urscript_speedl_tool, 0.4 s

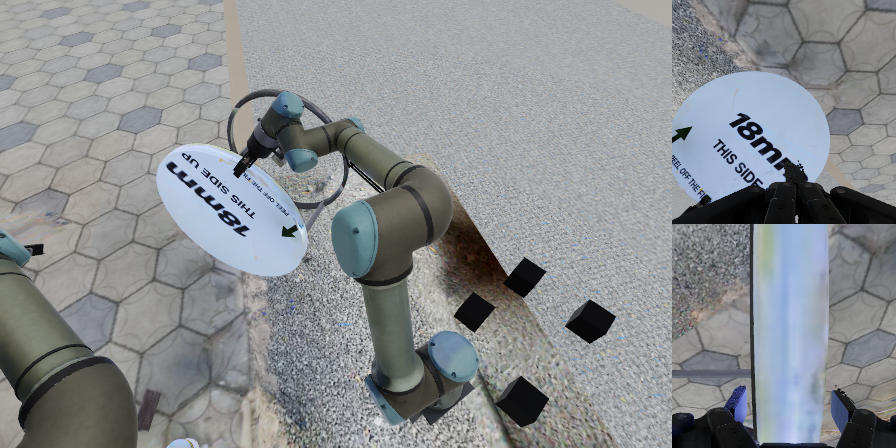R -297 718 816, -59 80 13, -35 -11 -93, 71. L -658 605 423, 21 70 68, -96 0 29, 1. Camera 1321, 0 77 63, 100 0 0

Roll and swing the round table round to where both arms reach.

speedl(in_tool([-0.027, -0.002, 0.014, 0.00, 0.00, 0.00]), a=5) # right
rq_move(49) # right
speedl(in_tool([0.000, 0.000, 0.000, 0.00, 0.00, 0.00]), a=5) # left
rq_move(254) # left
